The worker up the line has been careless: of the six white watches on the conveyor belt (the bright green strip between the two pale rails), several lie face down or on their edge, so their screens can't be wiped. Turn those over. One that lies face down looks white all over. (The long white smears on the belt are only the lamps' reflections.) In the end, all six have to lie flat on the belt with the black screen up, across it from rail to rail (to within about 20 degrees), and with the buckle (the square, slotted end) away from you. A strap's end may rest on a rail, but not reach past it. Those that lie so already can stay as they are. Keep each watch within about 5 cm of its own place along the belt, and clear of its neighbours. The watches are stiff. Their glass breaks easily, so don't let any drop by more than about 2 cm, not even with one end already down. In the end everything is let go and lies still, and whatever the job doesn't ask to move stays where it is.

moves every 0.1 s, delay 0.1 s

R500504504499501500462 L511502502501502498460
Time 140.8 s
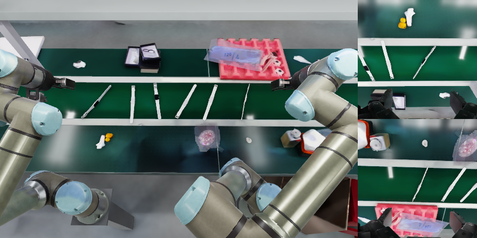C559 R596669387500589547400500501088 L379669389499588548400498501087

R500508508498502500462 L521504504502505496460
R500516516496503500463 L541507508504508493460
R500521521496503500480 L552509511506510491473
R500527527495503500500 L568513514507511490490
R500530529495504500500 L574515515507511490500
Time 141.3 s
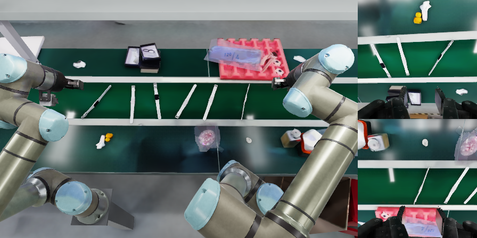C559 R596674393502590543400500504050 L394672392512585552401507511045

R500532531495504500500 L579516515507511491500
R500531530496504500500 L578516516508511491500
R500531530496504501500 L578517516508511492500
R500531530495504501500 L578518516509511492500
R500532531495504501500 L578519515509511492500
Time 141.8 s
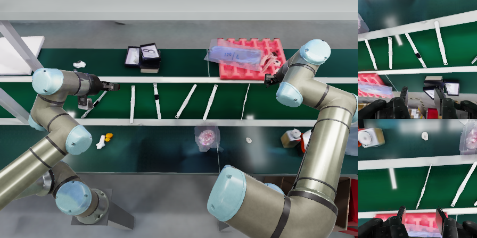C559 R597688407503593536401500511050 L430679399533575558406519530044

R500529532495503500500 L577519515510511492500
R500529531496504500500 L577520516510510492500
R500529531496504500500 L577520516511510493500
R500530531496504500500 L577521515512510493500
R500530532495503501500 L577521515512510493500
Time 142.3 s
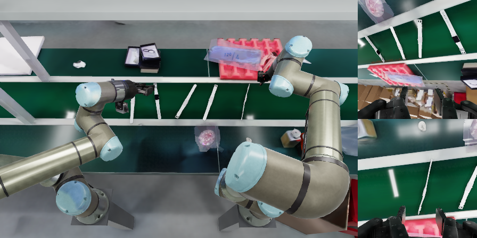C559 R597702421505596529401500517050 L465687405552559562416524548044

R500530532495504501500 L577522515513510493500
R500530531496504501500 L576522515513509494500
R500530531496504500500 L576522515514509494500
R500530531496503500500 L576522515514509494500
R500530532495504501500 L577523515515509493500
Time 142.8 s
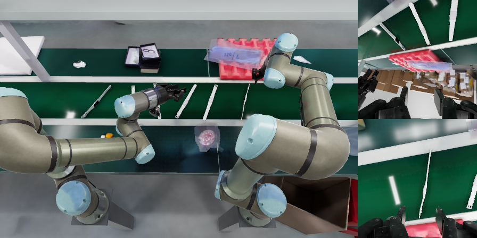C559 R597716435505598521402500522050 L500697411567539563427521565044

R500530531496504501500 L577524515515508494500
R500530531496504501500 L576525515515507494500
R500530531496503501500 L576525515515507494500
R500527528495504501500 L567522513516507494500
R500524524495504501500 L559520511517506494500
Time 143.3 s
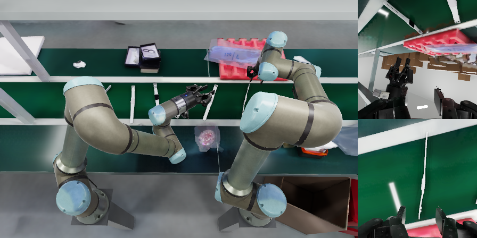C559 R597730449504599514404500528050 L535707418578516561437511577044

R500518517496503501500 L543515508515505495500
R500513513497502501500 L533512505512504496500
R500507507 L516506502506502498500
R499503503 L507503501
hold
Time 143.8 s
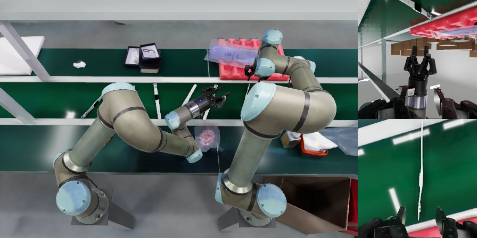C559 R598737455503600509405500531050 L551712420582500557443500582044

hold
hold
R497506494
R495512487498501500500
R492530481496501501500
R491542480496501501500
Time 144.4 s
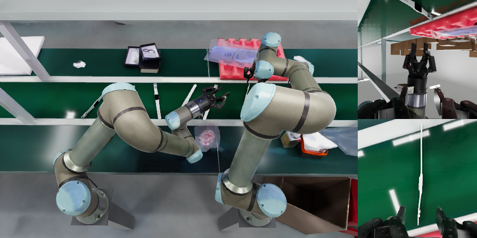C559 R596740453503600508405500532050 L551712420582500557443500582044

R493551485496500502500
R495550490495500502500
R498539496495500502500
R499530497496500501500
R500515499
